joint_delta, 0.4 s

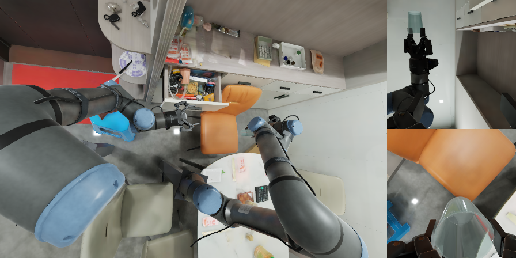R joints -106 -104 -120 -46 90 12, 423 -569 269, 0 1 -100, -50 -87 0, 63. L joints -113 -106 -135 -119 -53 -1, 367 -165 361, 50 -86 0, 86 50 0, 88. Camera 143 60 1086, 19 -30 -94, 29 -89 34

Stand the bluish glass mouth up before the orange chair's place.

R255376489636499366477
